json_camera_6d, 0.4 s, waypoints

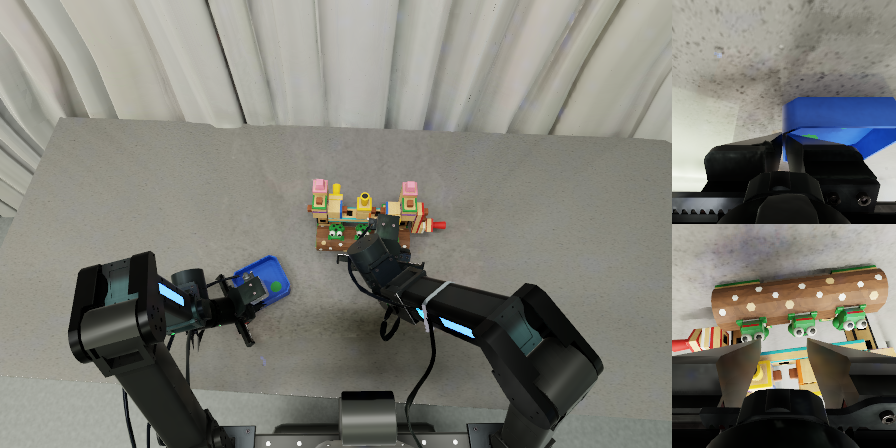R 87 56 877, -1 -28 96, -99 -13 -5, 41. L -172 186 926, 59 4 81, -48 -79 39, 3. Camera 936, -2 -43 -90
{"right": {"position": [0.087, 0.056, 0.877], "rotation": [-0.134, 0.951, 0.278, -0.991, -0.125, -0.047], "gripper": 0.041}, "left": {"position": [-0.172, 0.186, 0.926], "rotation": [-0.654, 0.615, 0.442, -0.479, -0.788, 0.387], "gripper": 0.003}}

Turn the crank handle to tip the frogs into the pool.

{"right": {"position": [0.136, 0.071, 0.868], "rotation": [-0.406, 0.902, 0.144, -0.902, -0.371, -0.220], "gripper": 0.042}, "left": {"position": [-0.172, 0.186, 0.926], "rotation": [-0.654, 0.613, 0.443, -0.479, -0.789, 0.385], "gripper": 0.000}}
